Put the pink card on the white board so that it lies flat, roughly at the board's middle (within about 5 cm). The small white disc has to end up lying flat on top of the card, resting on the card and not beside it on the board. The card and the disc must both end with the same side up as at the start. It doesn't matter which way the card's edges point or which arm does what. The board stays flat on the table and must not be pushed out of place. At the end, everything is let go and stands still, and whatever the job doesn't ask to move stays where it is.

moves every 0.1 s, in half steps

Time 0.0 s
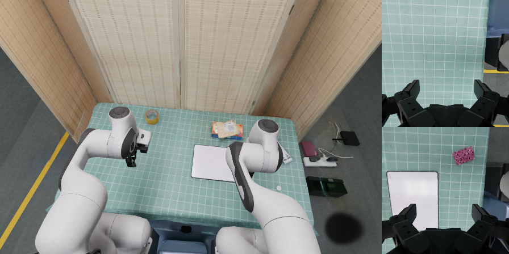C557 R562733346500600498491498400085e549645230 L434733356499600495490495401085e425645242

R510500493500506500500 L512504501500502500492
R519500487500510500500 L524506502500502500492
R546500467500524500500 L563516506500510500495
R570502447500536500500 L597524509500516500500
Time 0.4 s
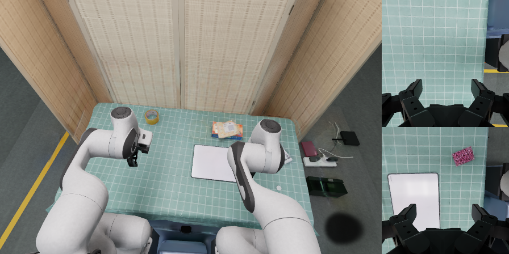C557 R564732345500600498486498401085e548646229 L437733356499600496487496401077e425645243

R603504419498548500500 L643538510500524498500
R623506397498554498500 L671550510500528500500
R634506384498560498500 L689558503498530500500
R634506380500564498500 L694560498498532500500
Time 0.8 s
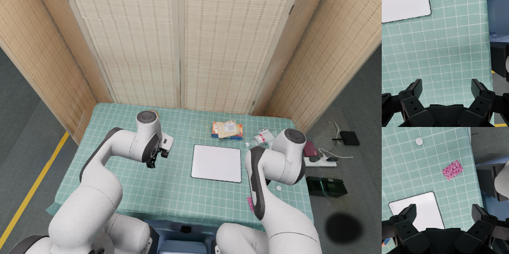C557 R583732333499600498461498408085e542649224 L460738356498600498472497404077e424643249

R632506378500566498500 L696558494498534498500
R630508381500568498500 L696556490498536498500
R628508383498566498500 L695556484496538498500
R626510385496566500500 L695558478496538498500
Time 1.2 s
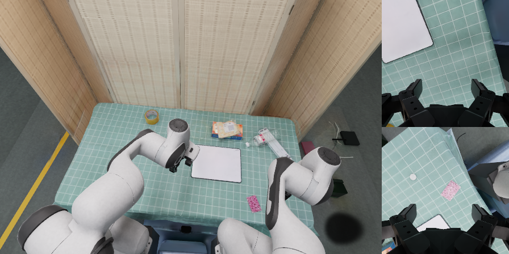C557 R603732317499600500433499426085e533653221 L487745353498600499453498412077e428639260

R621510393496562500500 L697562472496540498500
R617508402496560500500 L698564468496540498500
R605506420496552500500 L696568462496542498500
R596506437494548500500 L694570460496542498500
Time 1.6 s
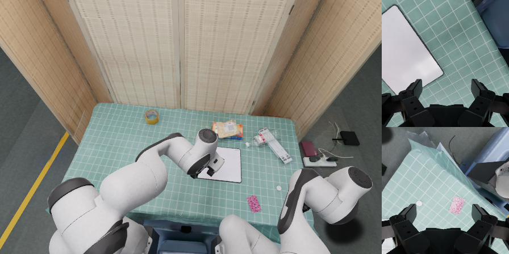C557 R619732302498600501415499448085e529652225 L514752347499600500434499425077e436638274

R573508459494534500500 L692574458498542498500
R556508472494522500500 L691578454498542498500
R537508485494512500500 L689584451498542498500
R526508492494506498500 L689590447496540500500
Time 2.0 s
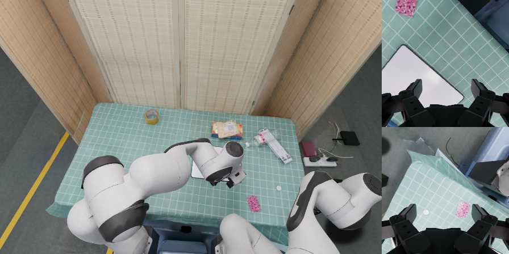C557 R625732298497600501410498457085e530649228 L539760339499600501419500442077e448641289

R520508495496504498500 L686598443496538500500
R516508495496504498500 L686604443496536498500
R514508495 L682614441496534498500
R514506495 L678622439496532498500
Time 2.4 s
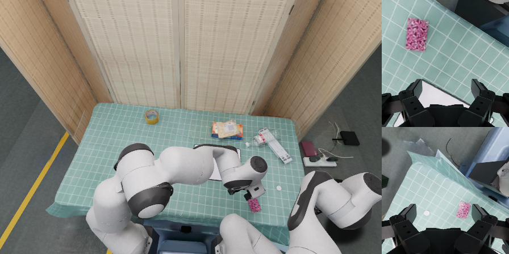C557 R626732298498600500410498457085e531649229 L563772329499600501408500460077e464650303

R512506497 L659632447496528498500
R510504497 L643640454498526498500
R506504498 L610636472498518498500
L583626484500514498500
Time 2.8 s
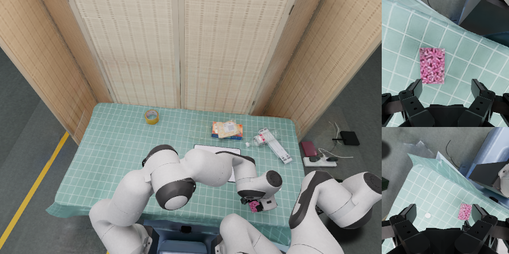C557 R627733298498600499409497458085e532648230 L580789321499600500404499473077e479664310

L556600496500506498500
L538574505
L529544508
L523524508
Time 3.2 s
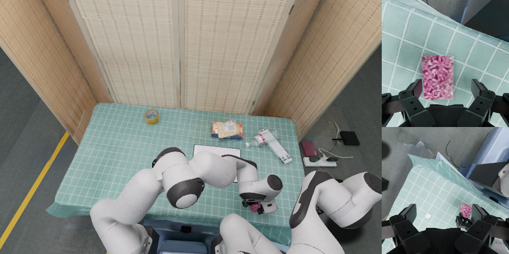C557 R627733298498600499409497458085e532648231 L584799320499600498403499475077e485672313

L518512505
L516510503
L512512501
L510512499
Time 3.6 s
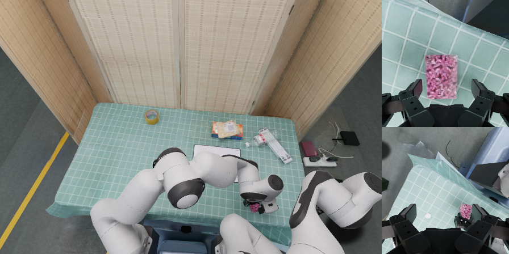C557 R627733298498600499409497458085e532648231 L585799321500600499403500475077e486673313

L506512500
L504508500
L502504502
hold
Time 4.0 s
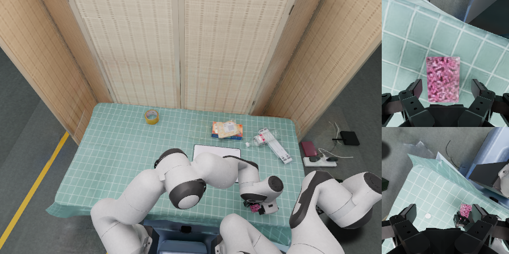C557 R627733298498600499409497458085e532648230 L586801321500600500403500475077e487674313

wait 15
L500502500
L504508502
L506512504
L510516503
L514522505
L517526507
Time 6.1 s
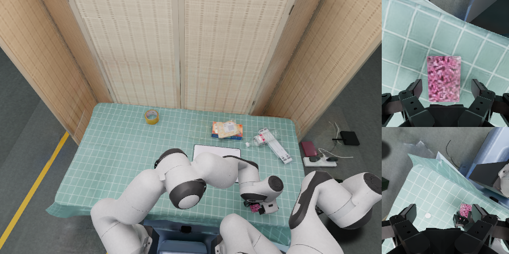C557 R627733298498600499409498458085e531648230 L586801321500600500403500475077e487675313

L519530507
L517532507
L517532507
L517530507
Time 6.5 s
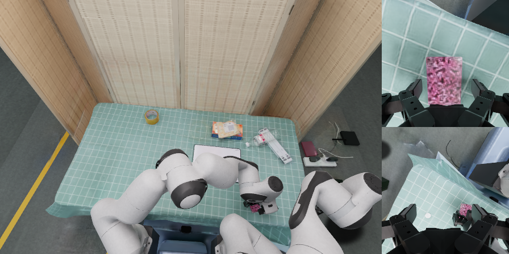C557 R627733298498600499409498458085e531648230 L586803321500600499403499475077e488676313

L517528507
L516528505
L516528505
L516528505
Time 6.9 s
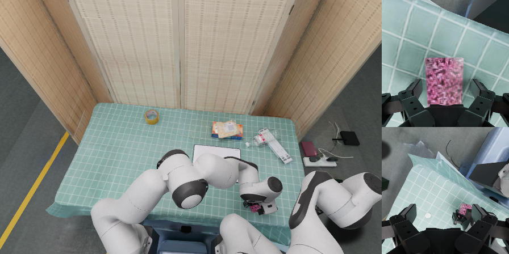C557 R627733298498600499409498458085e531648230 L587805321500600499403499475077e489678314

L514528505
L514532505
L514536505
L500500500
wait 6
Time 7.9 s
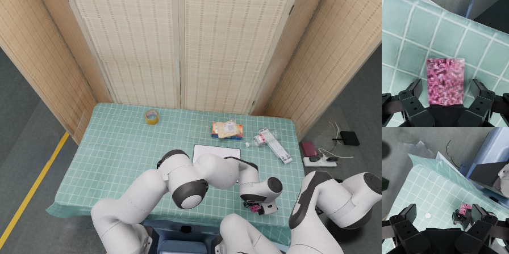C557 R627733298498600499409498458085e531648230 L587805321500600500403500475077e489678313

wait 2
L498496502
L498492502
L498492500
L498492500
L498492500
L498492500
L498494500
L498494500
L498496498
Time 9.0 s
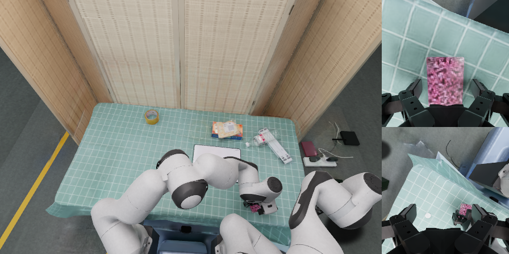C557 R627733298498600499409498458085e531648230 L587804321501600500403501475077e489677313

hold
hold
hold
hold
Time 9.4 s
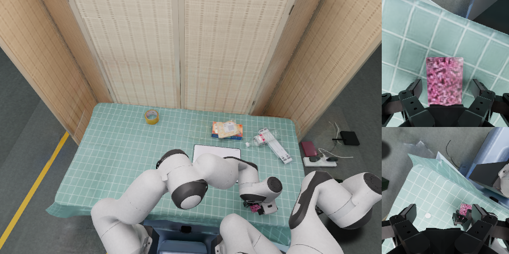C557 R627733298498600499409498458085e531648230 L587804321500600500403500475077e488677313

hold
hold
L500500500500500502460
L500500500500502502460
L500500502500502502460
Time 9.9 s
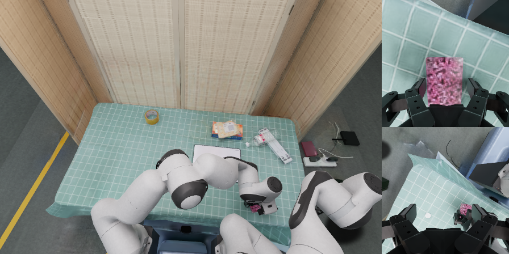C557 R627733298498600499409498458085e531648230 L587804321500600500403500474061e488677313

L500500502500502502460
L500504500500502502460
L500506500500502500460
L502506500500502500460
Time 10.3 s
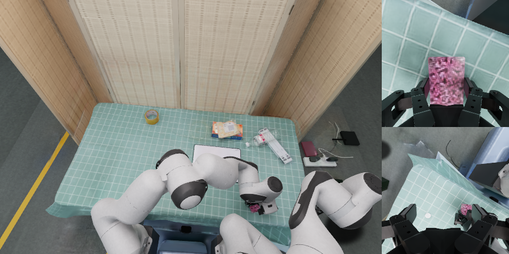C557 R627733298498600499409498458085e531648230 L586804321500600500403500474053e488676313

L502506500500502500460
L502504500
L502504500
L502504500
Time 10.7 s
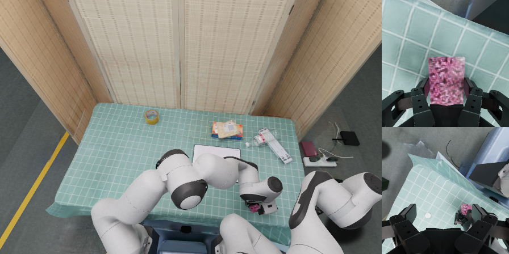C557 R627733298498600499409498458085e531648230 L586804321500600500403500475053e488676313

L502504500
L502504500
L502504500
L502504500
L502504500
L502504500
L502504500
L502504500
L502504500
L500492502
L500480502
L483456521
L469430540
L436424581
L404426611
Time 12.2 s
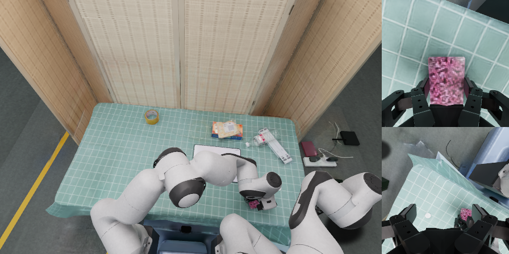C557 R627733298498600499409498458085e531648230 L584799328500600501403501476053e485674315

L375442631
L361458634
L359470628
L366476622
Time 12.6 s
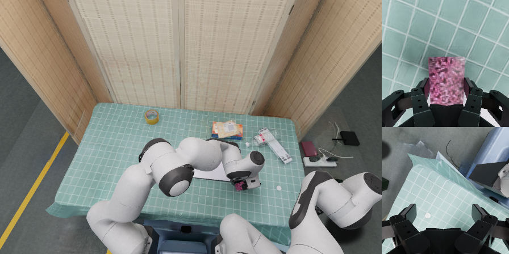C557 R627733298498600499409498458085e531648230 L566796351498600500403498475053e475667321

L374476617
L378476617
L386476612
L393478610
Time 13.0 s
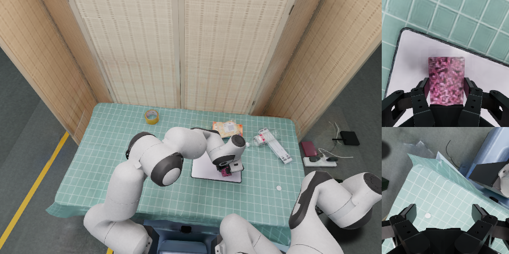C557 R627733298498600499409498458085e531648230 L548796371498600499403498475053e465665326

L414492588
L433504567502498496490
L460514535
L483518511
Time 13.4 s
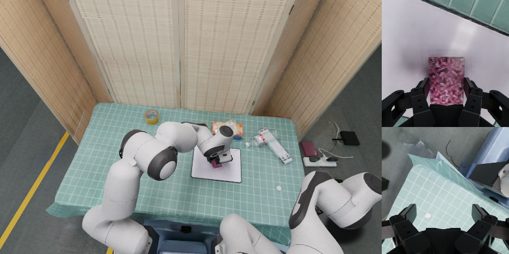C557 R627733298498600499409498458085e531648230 L537797382497600500403497475053e461665329

L500518498502500494490
L506516496502500494490
L506514498502500494490
L504510502504500494490
